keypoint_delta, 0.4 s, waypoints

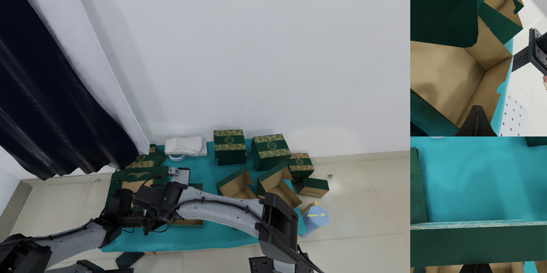R -93 676 276, 6 82 58, 100 -4 -5, 0. L -155 760 214, 90 42 12, 37 -58 -72, 0. Camera 833, -2 78 62, 100 3 0

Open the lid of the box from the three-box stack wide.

R501483528492513478492514479 L499507499497506495496506494
